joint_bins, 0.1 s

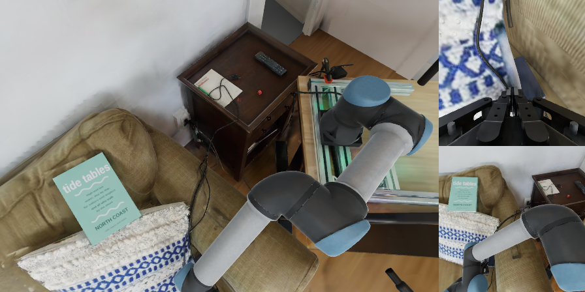R joints -131 -9 46 -98 -125 134, 481 538 56, 17 -68 -72, -97 -24 0, 1. Camera 412 562 1165, 3 -46 -89, -100 -7 0

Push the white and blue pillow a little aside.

128 131 121 132 128 128 0
